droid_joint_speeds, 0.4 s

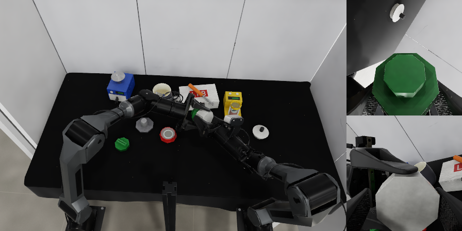R joints 23 73 -19 -21 -47 47, 296 -116 191, 78 62 -6, 49 -66 -57, 75. L joints -35 110 -82 -82 55 -15, 301 -112 188, -6 -94 -32, 52 -31 80, 62. Camera -243 -19 961, 58 1 -81, 2 -100 0

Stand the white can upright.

[-0.11, -0.25, 0.14, -0.19, 0.07, 0.16, 0.23, 0.00, 0.00, 0.00, 0.00, 0.00, 0.00, 0.46]
